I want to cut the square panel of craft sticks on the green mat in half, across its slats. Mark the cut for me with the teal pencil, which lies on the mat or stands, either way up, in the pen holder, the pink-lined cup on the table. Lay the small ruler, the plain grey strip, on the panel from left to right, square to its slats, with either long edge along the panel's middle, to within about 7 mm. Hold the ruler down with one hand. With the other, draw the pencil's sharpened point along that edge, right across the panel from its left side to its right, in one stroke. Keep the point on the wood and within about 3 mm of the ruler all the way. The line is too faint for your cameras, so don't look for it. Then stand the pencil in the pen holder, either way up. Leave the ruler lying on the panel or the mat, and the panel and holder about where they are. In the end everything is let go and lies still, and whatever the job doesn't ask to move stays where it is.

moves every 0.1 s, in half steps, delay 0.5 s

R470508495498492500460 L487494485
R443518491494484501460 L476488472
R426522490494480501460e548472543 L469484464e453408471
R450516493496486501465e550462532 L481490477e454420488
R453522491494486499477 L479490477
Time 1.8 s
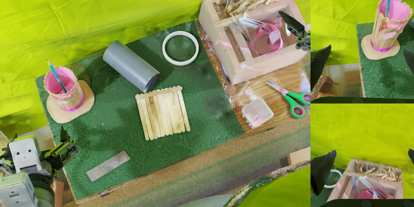C571 R563665359445528579581497558093e628676218 L437705308483559579597499522093e420666162

R441524491494484501487 L474488470
R428522490494480501500e539472562 L469486464
R452516493494486501500e542460548 L481490475e502454474
R454520494494486499500 L492496490e495476493
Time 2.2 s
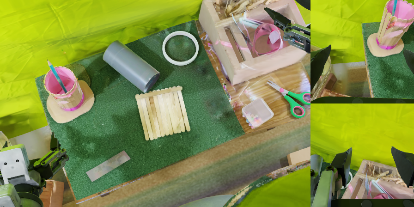C571 R552668357437530571575500566043e634673225 L432703302483559579597499522092e415654157

R441524491494484499500
R428524490494482501500e526472577
R452516493496488501500e528464559
R454520494496486499500
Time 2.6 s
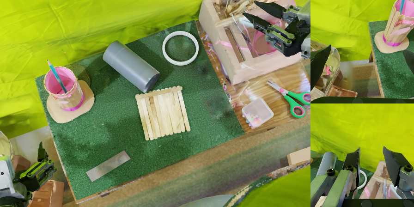C571 R541671356430532564568503574031e640669233 L428701297482559579597499522092e414644152

R440522493494482499500
R430522491494480501500
R454516494496486499500e507476561
R452516493494486499500e504474564
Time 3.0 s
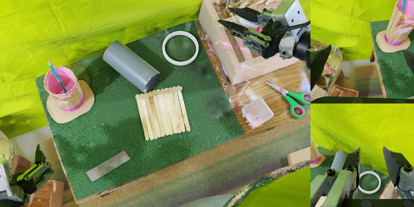C571 R530675354423534554559506580031e644664245 L427701296482559579597499522092e413642152

R442522493494484499500
R430524491494482501500
R454516496496488501500
R452514495496488501500e480504551 Le493492503
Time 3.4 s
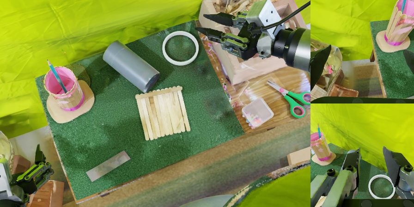C571 R519678352417535544550509586031e645662257 L427701296482559579597499522092e413642152

R440520493494484501500e470510561 Le493492503
R430524491494480501500
R453516498496486499500
R453516498496488499500
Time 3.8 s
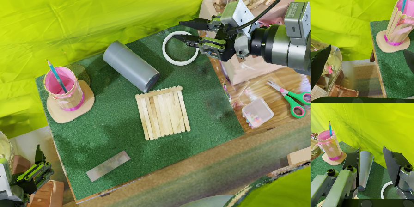C571 R506682351413537532539513591031e642662271 L427701296482559579597499522092e413641152

R440518495496484501500e460514552
R426522490491480502500e450514560
R455516498496488499500
R453516498496488499500
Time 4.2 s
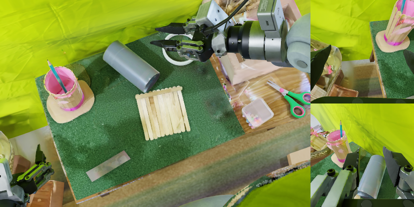C571 R495686349410538521529516594031e635666281 L427701296483559579598499522092e412641152

R441520491494484501500
R428522492494482501500e438508556
R453518498496488499500e464494543
R453516498496486499500
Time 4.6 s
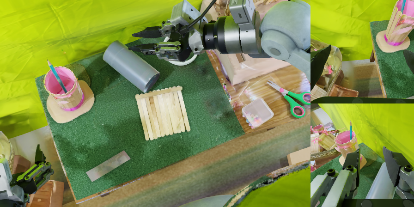C571 R484689348408538510518520596031e627669290 L427701296482559579597499522092e412641152

R442522493494482501500
R432522493494482501500
R453518498494490499500
R461514499496492499500e464490531
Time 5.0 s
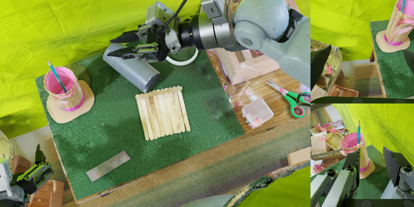C571 R473692346407538499509523597031e618671297 L427701296482559579597499522092e412641152

R466514498496490501500e466486531
R466514496498490500500
R474514498498492500500
R478508497498494500500
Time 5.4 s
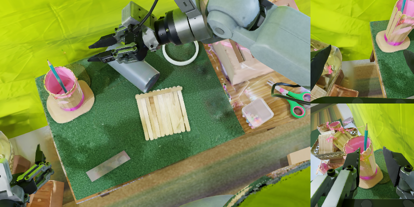C571 R462695344408537487497526596031e608672304 L427701296482559579597499522092e412641152

R482508500498496500500
R484506498
R486506499498496500500e486486517
R486506499e485484519
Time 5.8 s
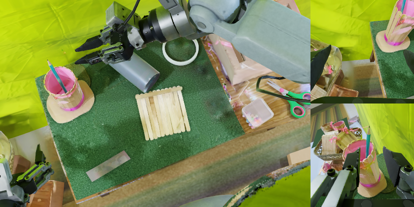C571 R455698343409537480491529595031e601671309 L427701296482559579597499522092e412641152

R485506501500496500500
R490506498
R496502499
hold
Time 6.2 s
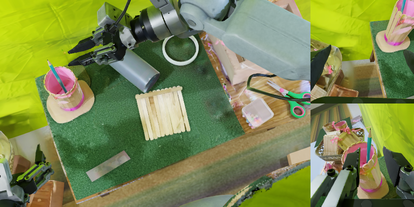C571 R452699343410536477488530595031e596670311 L427701296482559579597499522092e412641152

hold
hold
R473512492497498497500
R448524484495498497500
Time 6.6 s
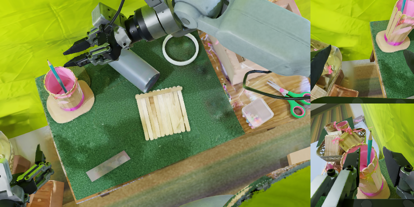C571 R450700343410536475486531594031e593669314 L427701296482559579597499522092e412641152

R449520482
R467518493
R485508501500502498469
R494502501500500500469
R500500500500500500479
R500500500500500500495
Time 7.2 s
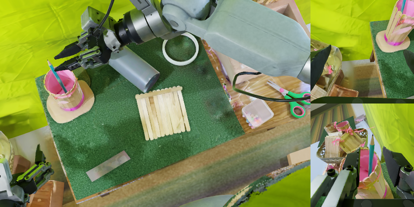C571 R442702340411536473485533593031e589670314 L427701296482559579597499522092e412641152

R500500500500500500494
R500500500500500500494
R497454505
R496408509
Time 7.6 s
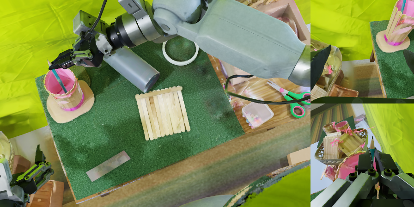C571 R440703340411537474486533593006e586670315 L427701296482559579597499522092e412641152

R490372516
R492374517
R502390498507498497494e513442536
R514404485512494494494e522432538
R528458459517490489494
R535504444517488487494
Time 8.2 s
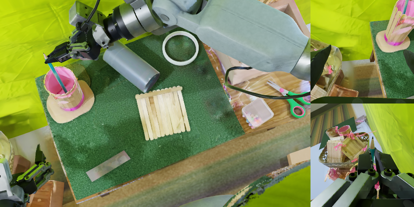C571 R440690341411537473486534593006e586666318 L427701296482559579597499522092e412641152

R541530435516488485494
R526514459510492492494e532458511
R525518463512492492494e529448515
R535536461517490487494
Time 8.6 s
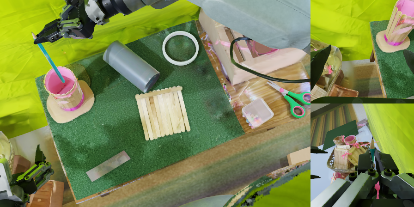C571 R441673340413541473485529594006e589657323 L427701296482559579597499522092e412641152

R539544445518486485494
R522524464510490490494e514462509
R520528474512492490494e511456513
R529548480517490487494
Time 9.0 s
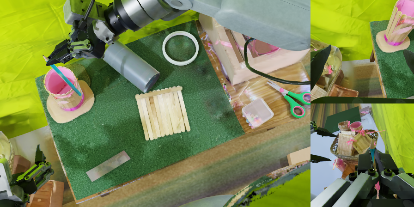C571 R447676330418550472481522596006e595652324 L427701296482559579597499522092e412641152

R534558467516488485494
R522534476510492492494
R516526485508494494494e502460511
R514530491510494494494e499452514
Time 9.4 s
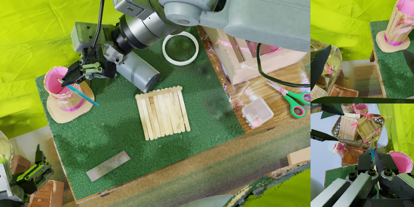C571 R453683323425559472475514596006e599645325 L427701296482559579597499522092e412641152

R518532492510494492494
R514528491508496494494
R510520494505496495494
R508516494503496497494e496466509
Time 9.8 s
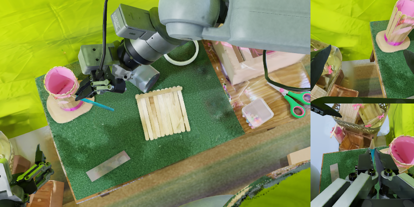C571 R458692318431567473470507595006e600641327 L427701296482559579597499522092e412641152

R508512494503498497494e493458511
R508514500505498495494
R506514493505496497494
R506512493
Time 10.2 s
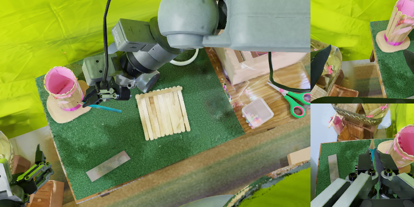C571 R461697316435572475467503594006e600635328 L427701296482559579597499522092e412641152

R503506495e494470507
R502504498e494470507
hold
hold
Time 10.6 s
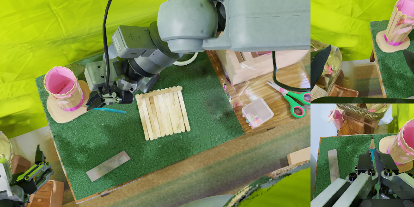C571 R462701316438574476465501594006e599629330 L427701296482559579597499522092e412641152

hold
hold
R498524500
R498552500
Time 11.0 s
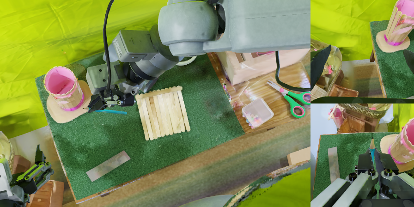C571 R463702315438574476465501594006e598626330 L427701296482559579597499522092e412641152

R485562495
R468552489
R458544485e448512511
R464550486e449510509
R474554490
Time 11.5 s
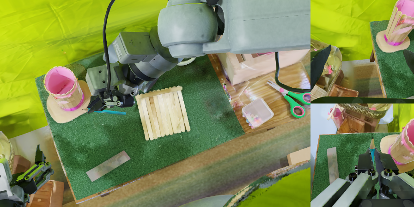C571 R462706315437574476464500593006e596628331 L427701296482559579597499522092e412641152

R477558491
R481564494
R485568495
R492570498
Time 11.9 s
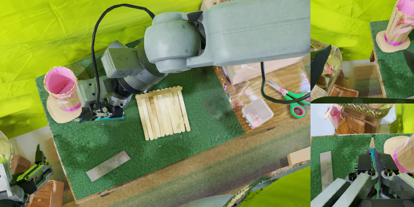C571 R454714312437574476464500593006e589632332 L427701296482559579597499522092e412641152

R496570499
R500552502
R502532502
R502516502
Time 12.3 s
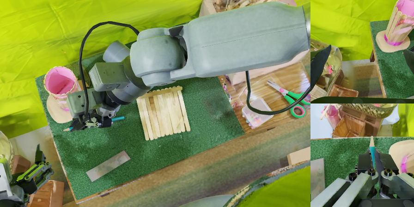C571 R449724310437574475464500593006e582637332 L427701296482559579597499522092e412641152

R503514503
R503510503500500498516
R503508503500500498516
R502504500500500498513
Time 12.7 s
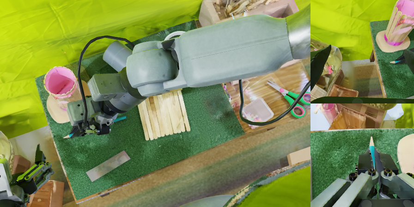C571 R448733309437574475465501594006e578641331 L427701296482559579597499522092e412641152

R502504500500500500505
hold
hold
R502502500
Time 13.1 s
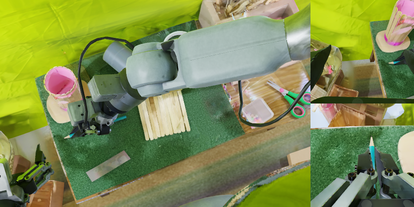C571 R448734309438574476465501594011e578642331 L427701296482559579597499522092e412641152

R502494500
R502486500
R523458509
R545434518
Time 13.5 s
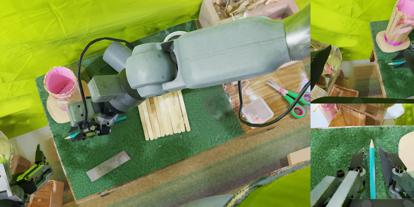C571 R448735309438574476465501594020e578642331 L427701296482559579597499522092e412641152

R559450528
R562478524
R565498521
R546498516
R536496512
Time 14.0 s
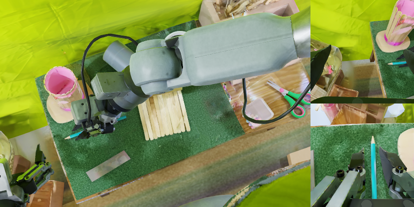C571 R452731311438575476465501594020e581639331 L427701296482559579597499522092e412641152

R532496511
R534498514
R527498508
R521496507500498500500
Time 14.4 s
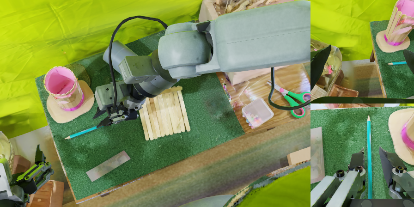C571 R465727316438575476465501594020e594634330 L427701296482559579597499522092e412641152

R517498506
R513496507
R513498507
R513498505e516506493
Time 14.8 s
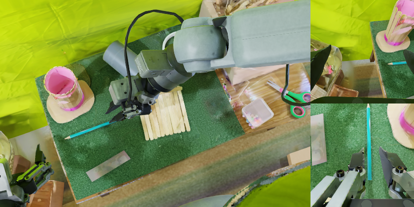C571 R471727318438574476465501594020e599632329 L427701296482559579597499522092e412641152

R513498505e516506493
R508496502
R500494500
R497496497
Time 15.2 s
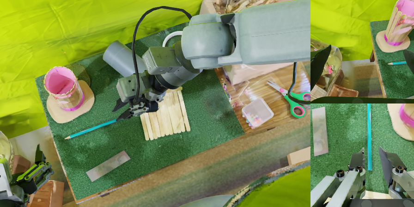C571 R474727320438575475464501593020e602631328 L427701296482559579597499522092e412641152

R496496499
R496496499
R498496498
hold
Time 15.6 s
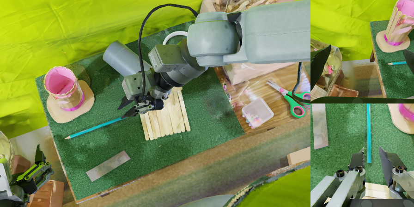C571 R477727321438575475464501593020e604632327 L427701296482559579597499522092e412641152

hold
hold
hold
R484526497
R469550491502502498500
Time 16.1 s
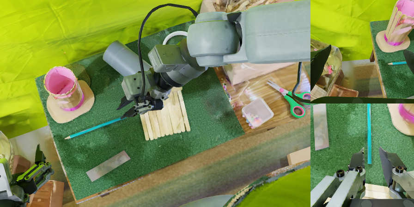C571 R477726320438575475464501593020e604632327 L427701296482559579597499522092e412641152

R478542489
R495526493
R502518502
R502518500
R502516500
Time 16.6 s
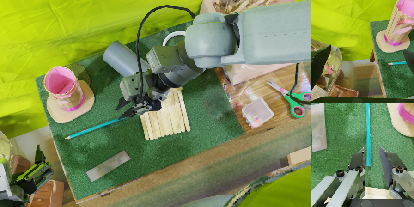C571 R474729320438574476464500593020e603633328 L427701296482559579597499522092e412641152

R500514500500500500488
R500512498500500500488
R502510498500500500482
R502506498500500498489
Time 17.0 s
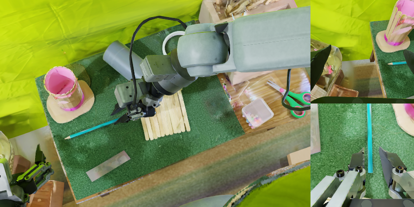C571 R472733319438575476465500594020e599636328 L427701296482559579597499522092e412641152

R502504500500500498495
R502504500500500498495
R502504500498500500495
R502480500 L517510498491514504460
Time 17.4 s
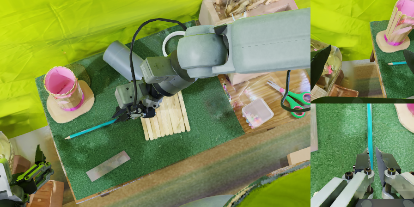C571 R472735319438575476465500594008e599637328 L427701296482559579597499522092e412641152

R502454500 L535520498482528508460
R498432500e524484495 L539522499479532510460
R494426499e524486495 L539522501481532510469
R495454497 L539524499482532508482e433424577
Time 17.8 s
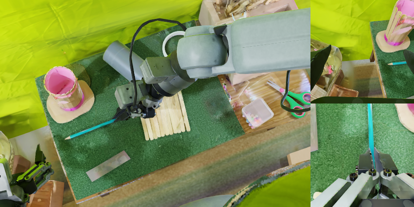C571 R472735319438575476464500593005e599637328 L427701296482559579597499522092e411640153

R495480497 L540526497480532508490e428398603
R498494498 L540526497479534510500
R498496500 L540526497479534512500
R498496500 L536528494479534512500e472380652
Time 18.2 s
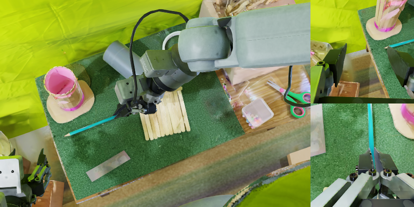C571 R473726319439575476465501594005e601634328 L435705296495569572600507501046e402630163

R498496498 L538526494479534512500
R498496500 L538526496479532510500
R498496500 L541524501479532510500
L539524501479532510500
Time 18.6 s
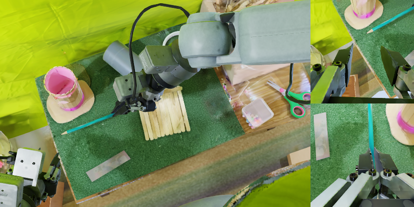C571 R473724319438575476465501594005e603633328 L444710296506579561596511476036e391610185

L539524501479534510500
L537524498479532510500
L539524501481532510500
L536522502482530508500e553460610
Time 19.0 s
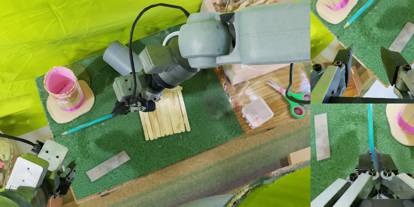C571 R473723319438575476465501594005e603633328 L453715295513588546587512452036e390593212

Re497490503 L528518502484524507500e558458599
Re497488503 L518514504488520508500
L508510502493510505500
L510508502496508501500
